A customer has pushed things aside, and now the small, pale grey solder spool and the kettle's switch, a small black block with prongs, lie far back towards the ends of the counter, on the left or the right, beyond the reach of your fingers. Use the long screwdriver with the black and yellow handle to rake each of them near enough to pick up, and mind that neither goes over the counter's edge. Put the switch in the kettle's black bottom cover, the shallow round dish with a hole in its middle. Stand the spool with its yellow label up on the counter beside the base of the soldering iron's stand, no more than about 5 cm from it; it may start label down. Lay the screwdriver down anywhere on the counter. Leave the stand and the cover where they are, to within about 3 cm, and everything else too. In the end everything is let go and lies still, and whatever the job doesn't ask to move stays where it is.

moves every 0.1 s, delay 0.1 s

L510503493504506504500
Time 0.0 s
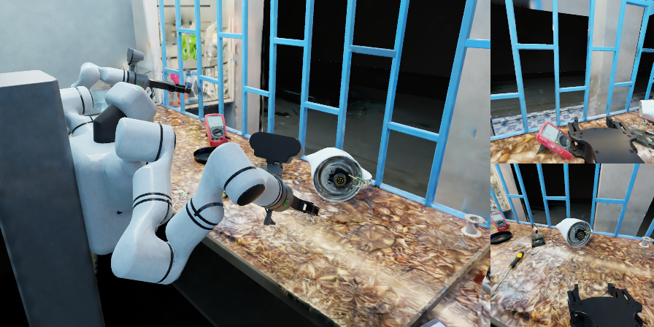C523 R529608435538557573588500453062e461600376 L443576604587526542543500410062e339596559

L520506486508511509500
L524506483509513510500
L523504483510514510500
L522506482510514510500
L521506481510514510500
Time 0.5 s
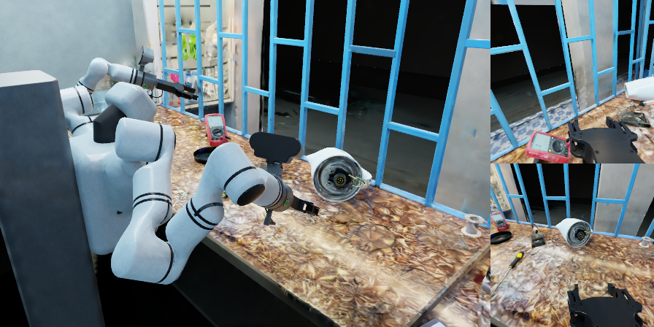C523 R529608435538557573588500453062e461600376 L453580597590535528522520404062e343591565

L520508479509514510500
L519508478509513510500
L517509476509514510500
L516509475510515510500
L515510476509514509500
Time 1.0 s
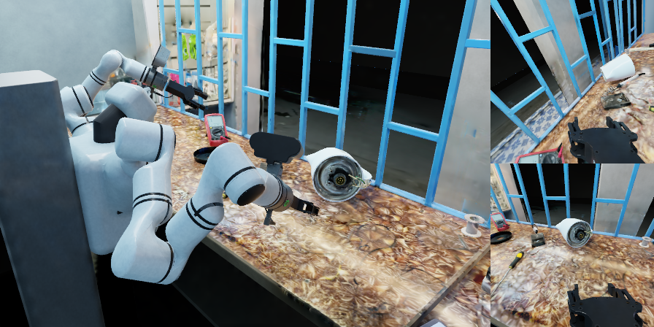C523 R529608435538557573588500453062e461600376 L462586586587548512492538408062e352582572

L514511474509514509500
L512512473509514510500
L512512473510514509500
L511512474510515509500
L509513474509515509500
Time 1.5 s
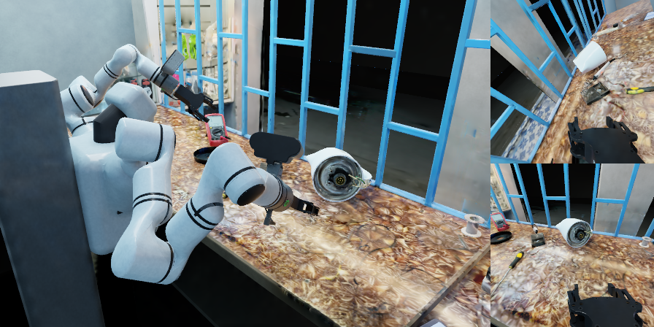C523 R529608435538557573588500453062e461600376 L468592574580560501465547419062e361575577

L509511474509514509500
L509512474509515509500
L509511475509516509500
L508511476509515509500
L508510476509515508500
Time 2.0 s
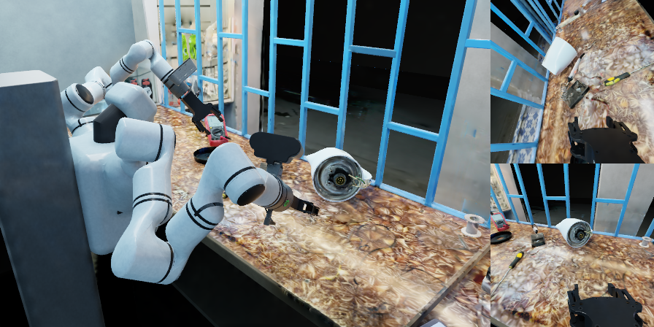C523 R529608435538557573588500453062e461600376 L472601560565576492435550443062e377568579

L508510477509515508500
L508510479509515509500
L508509479509515508500
L509509480508515508500
L508510480509516508500
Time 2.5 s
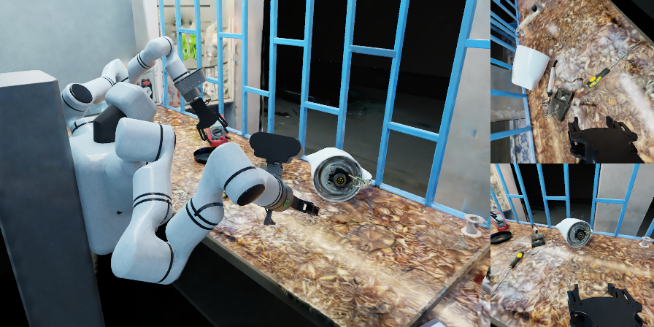C523 R529608435538557573588500453062e461600376 L476607550549586490415545472062e393561576

L509509481509515508500
L509509480509515508500
L509508480509515508500
L509509480509516508500
L509509480509515508500
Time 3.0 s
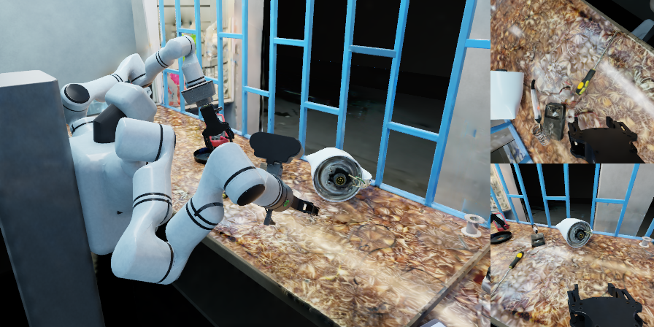C523 R529608435538557573588500453062e461600376 L480612541533594493406534505062e410557568

L509509479509515508500
L510509478510516508500
L510510478510515508500
L508509479509514507500
L507508482508511506500
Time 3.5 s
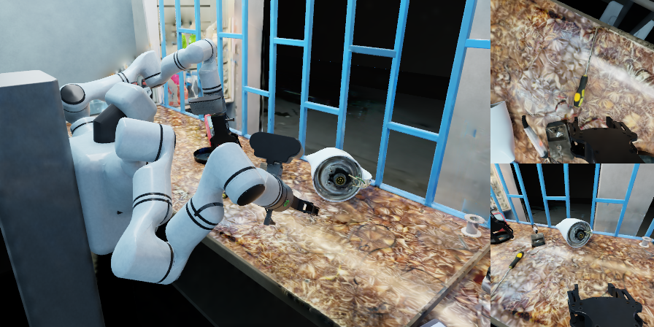C523 R529608435538557573588500453062e461600376 L484617532519598503408517535062e425553553

L505507485506509505500
L503504490503505503500
L502503493503504503491
L502503495504505503491
L503503492503504502494
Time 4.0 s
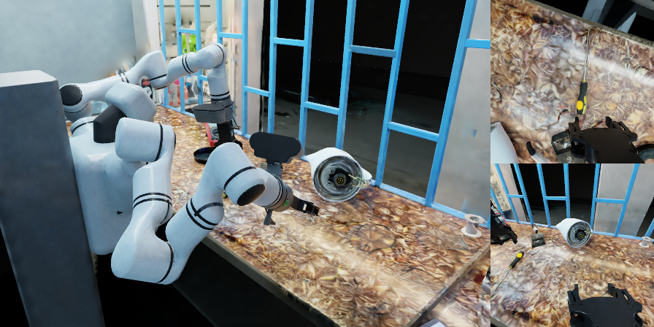C523 R529608435538557573588500453062e461600376 L487620527513599509413507548057e432552542

L502503493503504502500
L502503494503505502500
L502503494504504503500
L502503495503503502500
L501502496
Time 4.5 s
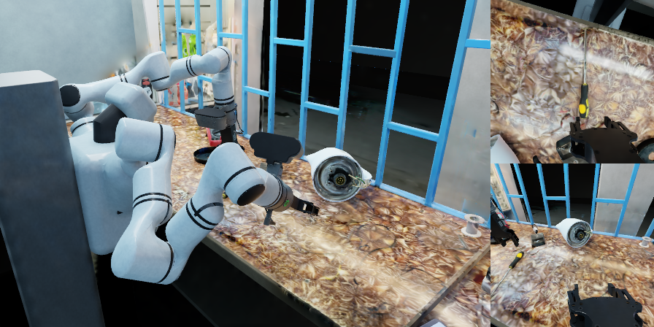C523 R529608435538557573588500453062e461600376 L488621524510599514416501555055e435552534

hold
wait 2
L503515501
L505529503
L501523502
L501522501
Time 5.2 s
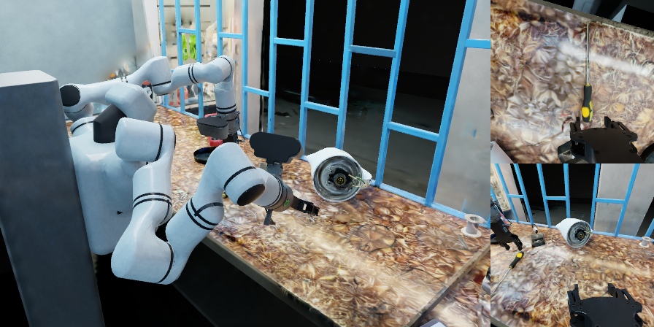C523 R529608435538557573588500453062e461600376 L489628524510598515417500556054e435555534

L503527502
L502527503
L501522502
L500515501
L500510501
